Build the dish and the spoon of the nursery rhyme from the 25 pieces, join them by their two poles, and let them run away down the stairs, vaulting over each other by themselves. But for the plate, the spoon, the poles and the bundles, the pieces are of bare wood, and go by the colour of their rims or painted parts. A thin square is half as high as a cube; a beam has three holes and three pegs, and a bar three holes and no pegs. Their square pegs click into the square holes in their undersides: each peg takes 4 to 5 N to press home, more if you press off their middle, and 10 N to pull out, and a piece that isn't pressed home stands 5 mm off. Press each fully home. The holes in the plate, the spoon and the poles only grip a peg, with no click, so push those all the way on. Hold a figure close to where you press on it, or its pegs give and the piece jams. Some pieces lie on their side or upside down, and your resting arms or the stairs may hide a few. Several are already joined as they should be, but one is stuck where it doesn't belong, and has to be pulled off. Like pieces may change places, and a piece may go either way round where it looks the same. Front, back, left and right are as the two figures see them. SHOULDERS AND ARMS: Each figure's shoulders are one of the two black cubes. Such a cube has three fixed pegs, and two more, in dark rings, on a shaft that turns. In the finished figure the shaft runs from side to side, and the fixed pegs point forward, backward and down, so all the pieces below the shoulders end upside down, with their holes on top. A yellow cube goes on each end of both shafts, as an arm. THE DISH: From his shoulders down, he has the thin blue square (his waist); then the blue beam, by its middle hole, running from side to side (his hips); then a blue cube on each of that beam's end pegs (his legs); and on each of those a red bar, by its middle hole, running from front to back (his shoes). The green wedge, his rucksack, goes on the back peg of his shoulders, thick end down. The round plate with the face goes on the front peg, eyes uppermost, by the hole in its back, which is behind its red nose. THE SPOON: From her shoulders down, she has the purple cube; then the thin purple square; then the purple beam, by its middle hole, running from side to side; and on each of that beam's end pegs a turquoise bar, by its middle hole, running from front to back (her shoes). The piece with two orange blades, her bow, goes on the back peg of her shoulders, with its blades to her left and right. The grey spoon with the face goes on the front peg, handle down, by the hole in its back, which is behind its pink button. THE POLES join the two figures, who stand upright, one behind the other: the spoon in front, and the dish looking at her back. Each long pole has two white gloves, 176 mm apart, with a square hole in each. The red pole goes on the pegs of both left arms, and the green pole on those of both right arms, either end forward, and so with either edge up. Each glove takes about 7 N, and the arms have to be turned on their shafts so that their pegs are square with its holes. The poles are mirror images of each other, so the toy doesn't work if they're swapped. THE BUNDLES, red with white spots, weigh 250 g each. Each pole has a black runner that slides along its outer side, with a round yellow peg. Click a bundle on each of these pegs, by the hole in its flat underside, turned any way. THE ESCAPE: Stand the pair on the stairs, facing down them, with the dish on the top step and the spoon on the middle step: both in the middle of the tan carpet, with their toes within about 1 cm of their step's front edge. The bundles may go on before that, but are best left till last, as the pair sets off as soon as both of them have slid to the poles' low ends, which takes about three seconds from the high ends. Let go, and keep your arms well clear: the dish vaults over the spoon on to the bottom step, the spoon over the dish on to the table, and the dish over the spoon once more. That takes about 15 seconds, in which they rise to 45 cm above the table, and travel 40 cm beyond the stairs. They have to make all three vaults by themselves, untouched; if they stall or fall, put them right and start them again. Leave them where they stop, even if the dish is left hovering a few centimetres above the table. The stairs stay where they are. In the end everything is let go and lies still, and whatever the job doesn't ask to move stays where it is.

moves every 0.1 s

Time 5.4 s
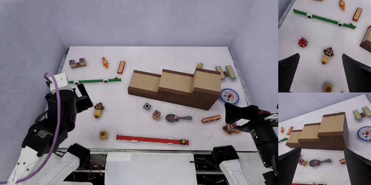C559 R582628315499512599593535496082 L432647335479541589596490527082

R498502501499498499487
R496504503497497498487
R492507505494494496490
R489511508492492493500
R483515511488487490500
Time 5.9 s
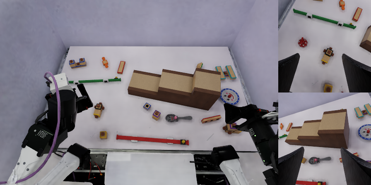C559 R580630316496517598594533498070 L432647335479541589596490527082

R478517512487484488500
R474517510486481487500
R473515509487480486500
R473512507489480486500
R475510507490481486500
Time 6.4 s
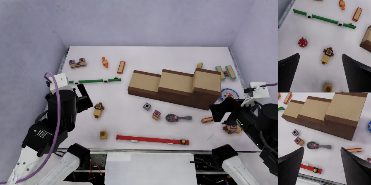C559 R570639321477539589597521515070 L432647335479541589596490527082

R475510508490482486500
R473509508490481486500
R469509510490480486500
R467510511490480486500
R464511513491481487500
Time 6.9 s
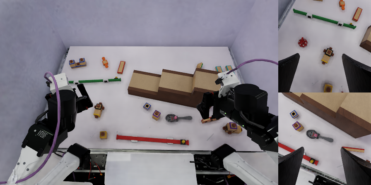C559 R560647326468560573594509534070 L432647335479541589596490527082

R462512514491481487500
R473505509495486492500
R472504511496487493500
R470504511497486493500
R472500510499487495500
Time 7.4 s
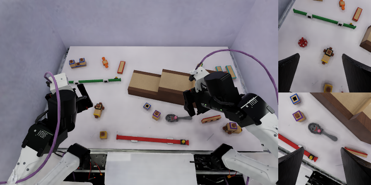C559 R549655330467575557587502549070 L432647335479541589596490527082

R468504511498486494500
R467511511496486493500
R470506510498487495500
R467507509498486495500
R467511508497485495500
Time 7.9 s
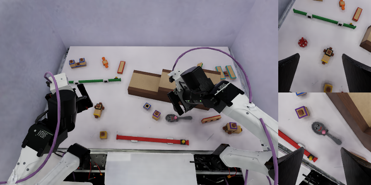C559 R540664333470585543579498561070 L432647335479541589596490527082

R470507507498487496500
R469514505496486495500
R470517503495485495500
R473511503497486497500
R473516501495485496500
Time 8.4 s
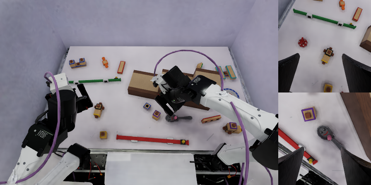C559 R531674334474592528569497572070 L432647335479541589596490527082

R475516500496486496500
R474515500496486497500
R477516499496488497500
R481512500497490499500
R483507501499492501500
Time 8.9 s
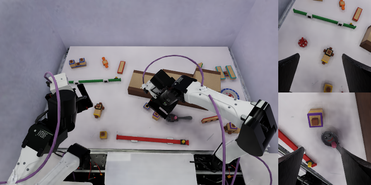C559 R526684334479596517560499580070 L432647335479541589596490527082

R484504502500493502500
R485502502501494502500
R487500501501495502500
R488500502501496502500
R489501502501496503500
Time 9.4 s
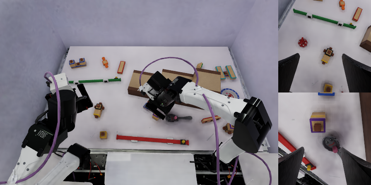C559 R524687334479596516557499582070 L432647335479541589596490527082

R489503503501497503500
R490503502500497502500
R492503500500497502500
R494501499500497501500
R494499499500497502500
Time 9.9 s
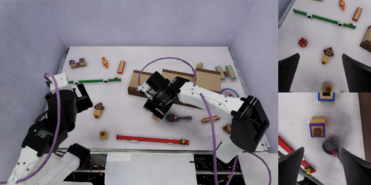C559 R522688335478596516556499583070 L432647335479541589596490527082

R495499498
R495499498
R496499498
R496499497
R496499497
R496499498
R496499497
R496499497
R496499498
R496499497
R496499497
R496499498
R496499497
R496499497
R496499497
R496499498
R492503496
R489507496500499502500
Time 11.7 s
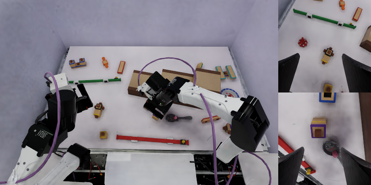C559 R521688335477596516555499583070 L432647335479541589596490527082

R489508496
R493507497
R496506498
R498505499
R497510499
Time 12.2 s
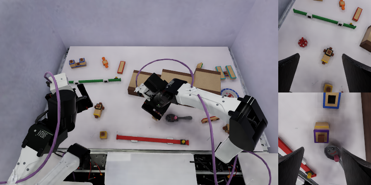C559 R519689335475595517554499584070 L432647335479541589596490527082

R496515499
R497514499
R496514499
R496512500
R495512500
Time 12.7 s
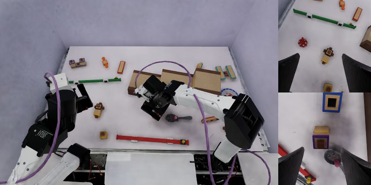C559 R518694336476596516554499584070 L432647335479541589596490527082

R496510499
R496510499
R496509499
R497508498
R498509498
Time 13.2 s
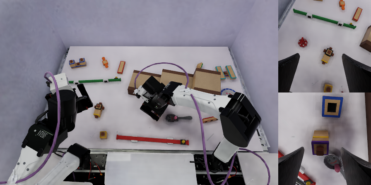C559 R517696337475595517554499584070 L432647335479541589596490527082

R498508497
R498506497
R498505497
R499504497
R499503497
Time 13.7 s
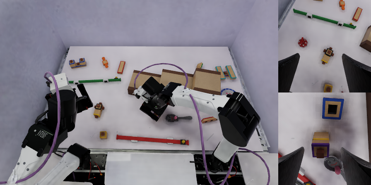C559 R517697337475595517554499584070 L432647335479541589596490527082

R500503497
R500503497
R500503497
R500503497
R500503497
R500503497
R500502497
R500501498
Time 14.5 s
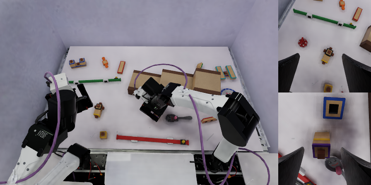C559 R517698336476596516555500584070 L432647335479541589596490527082

hold
hold
hold
R500500500500500500460
R500500500500500500460
R500500500500500500460
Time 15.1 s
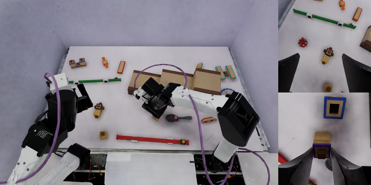C559 R517698336476596516555500584032 L432647335479541589596490527082

R500500500500500500467
R500500500500500500469
R500500500500500500469
R500500500500500500469
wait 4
R500497500 L502501500499502499473
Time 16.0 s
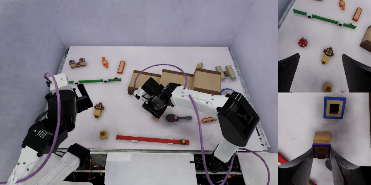C559 R517698336476596516555500584031 L432647335479541589596490527079

R500493500 L503502500498504499473
R499484499499501501490 L508503500496508498480
R498475498499502502490 L510504499495511497500
R494468494495507507490 L516504499494516495500
R490463491493511512490 L521502498494521494500
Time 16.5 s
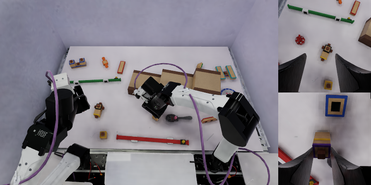C559 R516696335475596514557503582031 L433650335486546588597489521056

R487463488490515515490 L527499497494525493500
R486463487489516517490 L531495496495528493500
R485465487488517518490 L534491496497530493500
R486467488487518518490 L535487496498531492500
R487468489486518518490 L535485495500532492500
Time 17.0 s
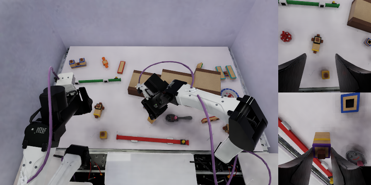C559 R511689329461592507569524569031 L440652333511555583599483498056

R486470489485518518490 L535483495500532493500
R486471489484517518490 L536483494501533493500
R485471490484517518490 L536482493502533493500
R485469491484517519490 L534482493502532493500
R485466492484517519490 L533482492502532493500
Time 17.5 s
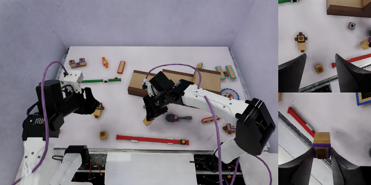C559 R507683325447584500575548546031 L449651332540558571592475469056

R484464493484516519490 L532481492503532492500
R483462494484516519490 L531481491503531492500
R484461495483515518490 L530481489503531491500
R485460496482515518490 L529480488503531491500
R485458498482514518490 L528479487504531490500
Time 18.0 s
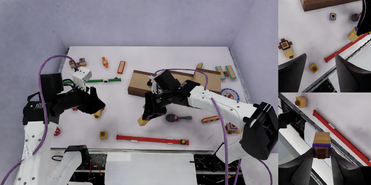C559 R502675322432574495572567520031 L458650330564557552576468443056

R486458499482514518490 L527479486504530489500
R485456500482513518490 L527479485504530488500
R485455502482512519490 L526477485504529487500
R485452505481511519490 L527476485504529485500
R485451507481511519490 L528473484504528483500
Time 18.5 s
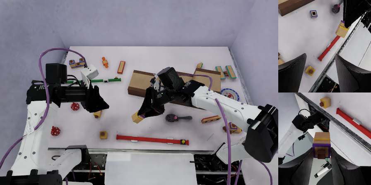C559 R497665322420560493560579491031 L464648329581552529553460425056

R486452509483510519490 L530474485504526482500
R487454510485508518490 L530475487504522482500
R490458509488506516490 L528475488504518483500
R493464508492504513490 L522476490504513486500
R495469507495503511490 L518478493504509488500
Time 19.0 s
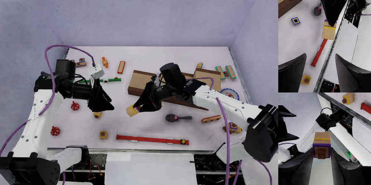C559 R492655325412546492547583470031 L471647326590542511531454417056

R496472507496502510490 L515480494504506490500
R497474507497502509490 L514482496504505491500
R497475508498501509490 L514483497503504492500
R498478507499501508490 L513485496502503492500
R498478507499501508490 L512486495501503492500
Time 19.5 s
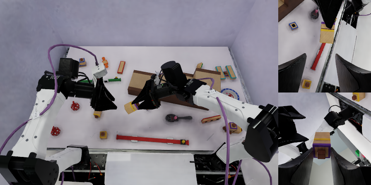C559 R491651326409541492541584464031 L474645327591540509528456415056

R497478508498501508490 L511488494501502492500
R498481507499501507490 L510488493501502493500
R499484507501500506490 L509488493501502493500
R500486506502500504490 L507487493501503493500
R500488505502500504490 L506488494501503494500
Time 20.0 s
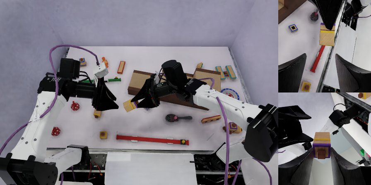C559 R490649327408537491538584461031 L476645327592538510528456415056

R500488505502500504490 L505489493501503494500
R501488505503500504490 L505489493501503494500
R501489505503500504490 L505489493501503494500
R501489505503499503490 L505489493501503494500
R501489505503499503490 L505489493500503494500
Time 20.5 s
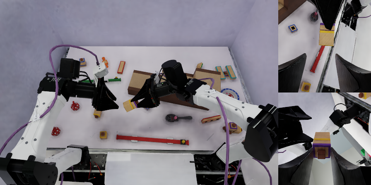C559 R490649327408537491537584460031 L476645327592538509527455415056

R501489505503499503490 L505490493501503494500
R501489505503500503490 L504491494501502496500
R501488504504500504490 L503493495501502497500
R500488504504500503490 L503494496500501497500
R500488503504499503490 L503495496500501497500
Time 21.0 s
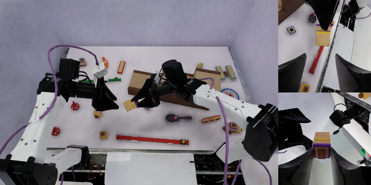C559 R490649327408537491537584460031 L476643326593536509525455414056

R500488503504499503490 L503495496500502497500
R500488503504499503490 L503495496500502497500
R500488503504499503490 L503495496500502497500
R500488503504499503490 L503496496500502497500
R500490503503500503490 L502496496
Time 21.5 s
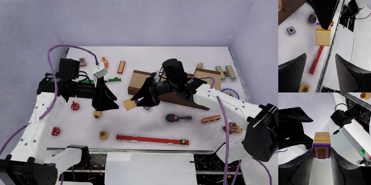C559 R490647328407536492536585462031 L476643326593535509525455414056

R500494502 L502496496
R500498500 L502496496
R500498500 L502496496
R500498500 L502496496
R500498500 L502497497
R500498500 L502497497
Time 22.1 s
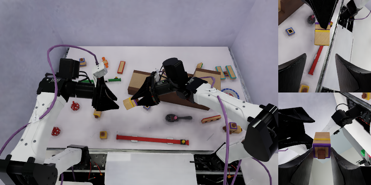C559 R490647328407535492536585462031 L477643326594534508524455414056

R500498500 L501498497
R500498500 L501499498
L501499498
L501499498
L501499498
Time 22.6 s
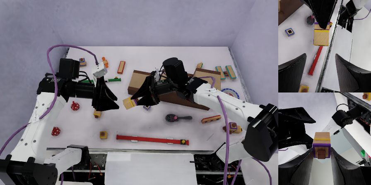C559 R490646329407535492535586463031 L477642326594533508524455414056

L501499498
L501499498
L500499498
hold
hold
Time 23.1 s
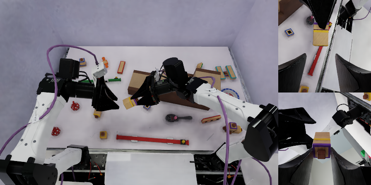C559 R490646329406535492535586463031 L477642326594533508523455414056

hold
L504502500500501500515
L508504500500501500515
L515506501500501500512
L518507504
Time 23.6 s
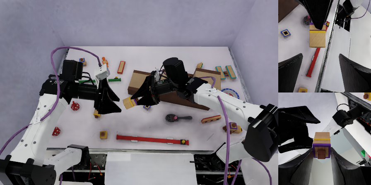C559 R490646328406534492535586463031 L480643323595532504519454413071

L513504508
L511504512502496502500
L510505515502495503500
L510508514501495503500
L508507513501494503500
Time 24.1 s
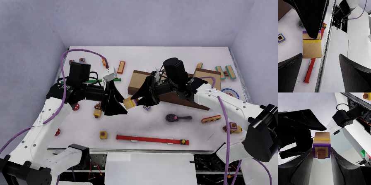C559 R490646328406534492535586463031 L486645323595531501516453413071

L506506514502494503500
L506504514503494503500
L507504513503494503500
L506505513502494503500
L505505513502494503500
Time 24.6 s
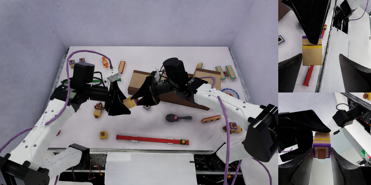C559 R490646328406534492535586463031 L488646323595531501516453413071

L503504513502494503500
L501503513503494503500
L500504512502494503500
L499504512502495503500
L499504511502495503500
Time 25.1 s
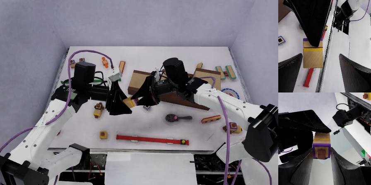C559 R490646328406534492535586463031 L489646324595531502517453413071

L499503511502495502500
L499503511502495502500
L499503511502495502500
L499503510502495503500
L499503510502495503500
L499503510502495503500
L499503510502495503500
L499503510502495503500
L499503510502495502500
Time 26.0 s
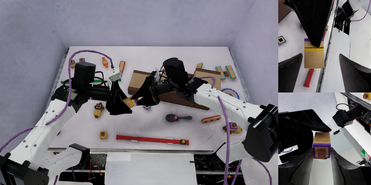C559 R490646328406534492535586463031 L489646324595532503519453414071

L499502509502496502500
L499502507502497501500
L499501505
L500501505
L499501504
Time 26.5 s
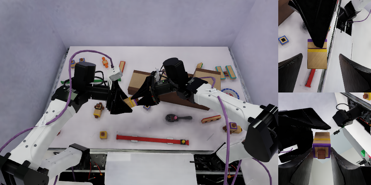C559 R490646328406534492535586463031 L489647325594532505520454413071

L499501504
L499501504
L499501504
L499501504
L499501503
L499501503
L500501503
L500501503
L499500503
L499500502
L500500502
L500500502
L499500502
L499500502
L500500502
L500500502
L500500502
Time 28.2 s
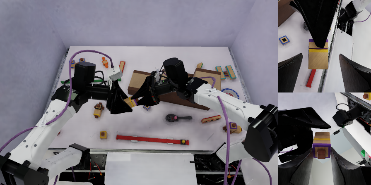C559 R490646328406534492535586463031 L489647326594533506521455413071

L500500502500499501460
L500500502500499501460
L500500502500499500460
L500500501500500500467
L500499501500500500470
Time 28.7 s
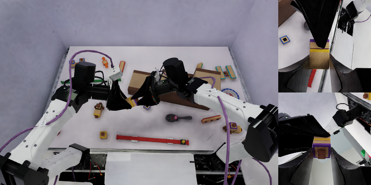C559 R490646328406534492535586463031 L489647326594533506522455413031

L500499501500500500470
L500499501500500500470
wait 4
R503498504501501500490 L498505498497499501490
R505495507501502501490 L495510494493498503490
R508493512502504502490 L493515490489497505490
R511490516502505502490 L490521485485497506490
R514487520503507503490 L488526480481496508490
R517484524504508503490 L485531476477495510490
R519483528505510503490 L483535472474495511490
R517479528506510504490 L483535468472496511490
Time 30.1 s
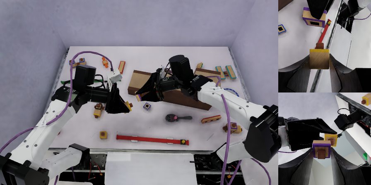C559 R496645335406534500532586460031 L486652322591540504528445421031

R508480514506505504490 L487525475480497508490
R502483506505502504490 L490516482485497506490
R500486504504501503490 L492512488490498504490
R499486502504501503490 L494509491493498503490
R496490496503498502490 L498499500502500499490
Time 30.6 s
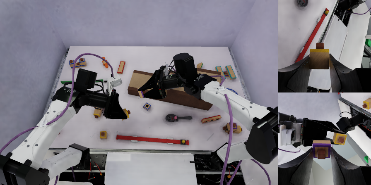C559 R497644337406534502530587460031 L484656318589545500532438429031

R494493491502496501490 L501492506508501497490
R494494490502496501490 L501490508510502496490
R493496488501495501490 L503485511513502494490
R492498486501494501490 L503482512515503493490
R492499485500494500490 L504480512515504493490
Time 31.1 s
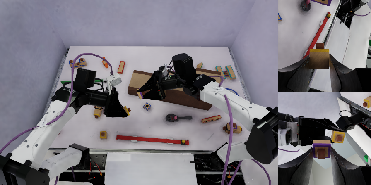C559 R496644335406534500531587461031 L484655321590544504531442424031

R493500486500494500490 L504479510515504493490
R494501488500494500490 L505479508513504493490
R495502489500494500490 L505479508513504493490
R495502489499494500490 L505478507513504492490
R494503488499494499490 L505477507513505492490
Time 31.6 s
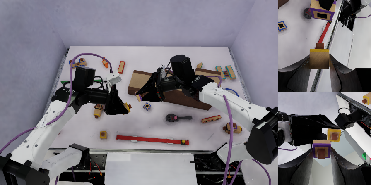C559 R495644332406534497532587462031 L485653323592540506528448419031

R494504489499494499490 L504478506512504493490
R495503491499495499490 L503481504510504494490
R496502493499496500490 L502483503508503495490
R496501495499497500490 L502484502507503495490
R496500495500497501490 L501485501506503496490
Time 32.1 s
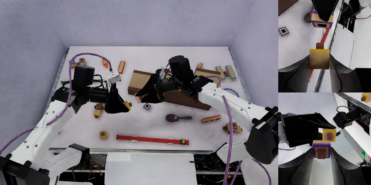C559 R495645331406535496534586462031 L486651324593537506525451416031

R496500495500497501490 L501485501506503496490
R496500495500497501490 L501485501506503496490
R496500495500497501490 L501487500505502496490
R496500495500497501490 L501487500504502496490
R496500495500497501490 L501487500504502496490
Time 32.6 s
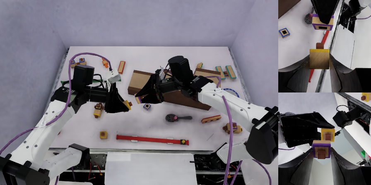C559 R494645330406535494534586462031 L486651325593537507525453416031

R497500497 L501488500504502496490
L501488499504502496490
L501488499504502496490
L501488499504502496490
L501488499504502496490
R499499502 L501488499503502497490
L501488499503502497490
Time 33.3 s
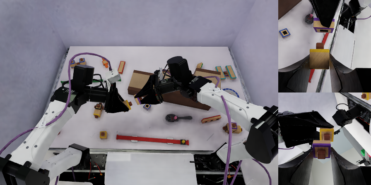C559 R494645330406534493534586462031 L486651325593537507525453415031

L501488499503502497490
L501488499503502497490
R500498501 L501488499503502497490
L501490499503502497490
L501494499502502497490
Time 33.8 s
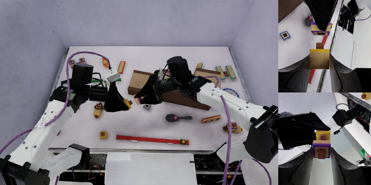C559 R494645330406534493534586462031 L486648325594535507523454414031

L500497498
hold
hold
hold
hold
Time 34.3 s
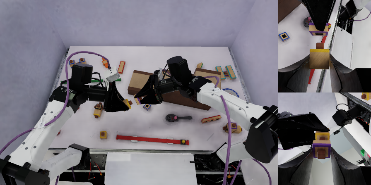C559 R494645330406534493534586462031 L486648325594533506522454414031

hold
hold
hold
L500502501
L500502501
R503498501 L497503499
